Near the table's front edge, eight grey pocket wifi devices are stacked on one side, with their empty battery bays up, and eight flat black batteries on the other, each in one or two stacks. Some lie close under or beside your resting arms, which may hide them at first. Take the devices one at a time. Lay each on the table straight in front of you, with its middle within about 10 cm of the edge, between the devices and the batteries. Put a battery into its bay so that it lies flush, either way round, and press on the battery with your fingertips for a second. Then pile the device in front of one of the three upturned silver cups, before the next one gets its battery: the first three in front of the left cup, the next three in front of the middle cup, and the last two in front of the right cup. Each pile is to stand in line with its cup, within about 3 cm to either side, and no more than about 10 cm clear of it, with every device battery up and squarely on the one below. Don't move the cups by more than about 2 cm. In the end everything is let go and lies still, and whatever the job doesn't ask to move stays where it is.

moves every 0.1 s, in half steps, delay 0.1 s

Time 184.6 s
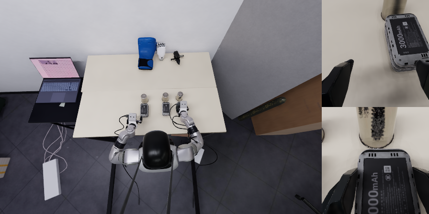C570 R537745347499560580600499503063e556712271 L449733320505558581600500494073e425711247

R494504498500498500511
R494504498498498500507
R496506496
R496504496
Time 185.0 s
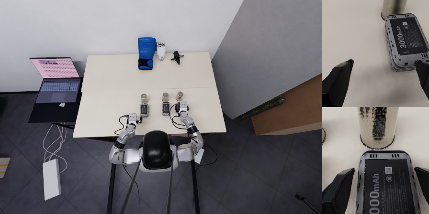C570 R536744347498560580600499503073e556712271 L449733320505558581600500494073e425711247

hold
R498482500
R498460500
R503456480502494502509
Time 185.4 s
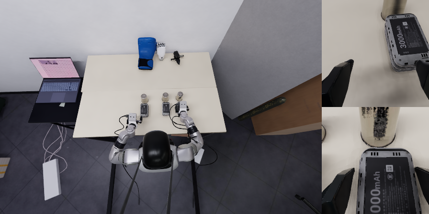C570 R536744347498561579600498504073e557712270 L449733320505558581600500494073e425711247

R508462458504488502509
R509464430508480502505
R506456416510474504500
R504446410512470507500
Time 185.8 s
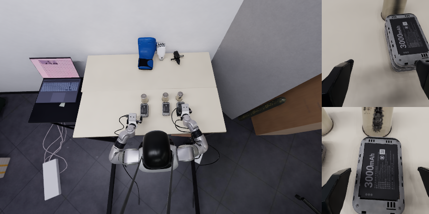C570 R539740337492561579599498511081e563709262 L449733320505558581600500494073e425711247

R502440412514468507500
R501446438514476507500
R500454462514482505500e511472442
R500466490512492503500
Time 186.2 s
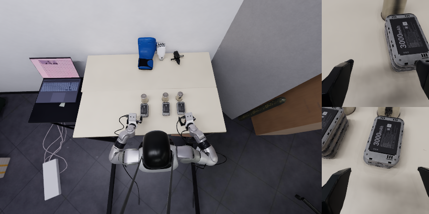C570 R540734321477559578596502527081e570700246 L449733320505558581600500494073e425711247

R504482500508498498500
R504490504
R506496500
R504498500
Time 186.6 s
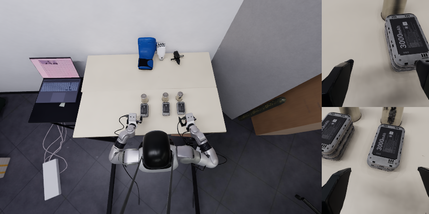C570 R540731320475555579595501530081e570700244 L449733320505558581600500494073e425711247

R506498500
R504500500
hold
hold
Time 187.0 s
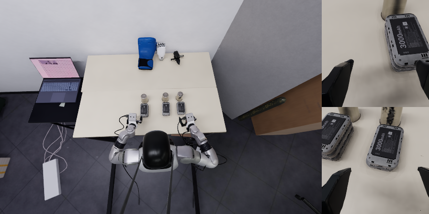C570 R540730320475555580596500529081e570700243 L449733320505558581600500494073e425711247

hold
hold
hold
hold
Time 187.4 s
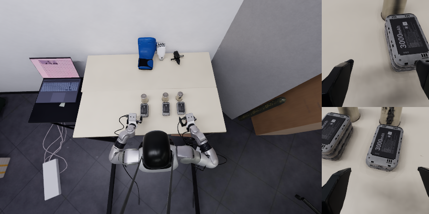C570 R540731320475555580596500529081e570700243 L449733320505558581600500494073e425711247

hold
hold
hold
hold
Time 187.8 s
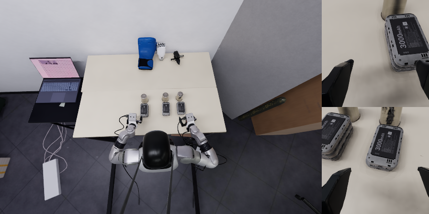C570 R540731320475555580596500529081e570700243 L449733320505558581600500494073e425711247

hold
hold
hold
hold
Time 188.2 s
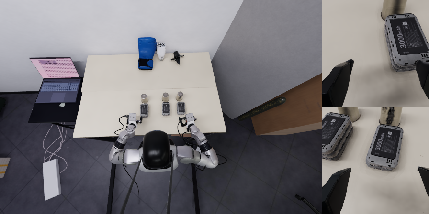C570 R540731320475555580596500529081e570700243 L449733320505558581600500494073e425711247

done
